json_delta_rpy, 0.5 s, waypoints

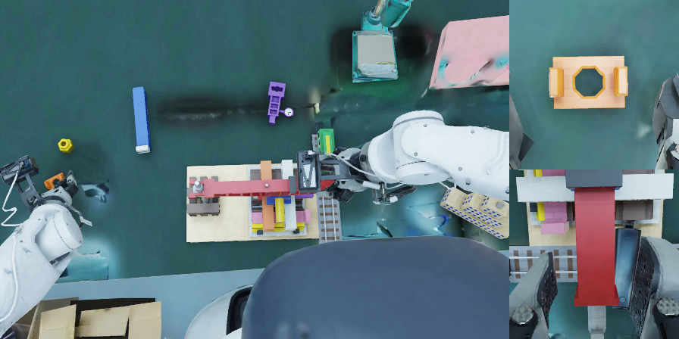R 366 -92 198, 3 51 -86, 100 -5 1, 45. L 445 510 21, 64 30 -71, 43 -90 0, 76. Camera 170 52 1050, 26 -2 -97, -7 -100 0

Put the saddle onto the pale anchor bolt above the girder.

{"right": {"position": {"x": 0.0, "y": -0.3, "z": -0.3}}, "left": {"position": {"x": 0.4, "y": 0.4, "z": -0.8}, "rotation": {"roll": 0.3, "pitch": -0.1, "yaw": -0.3}, "grip": 0.00}}
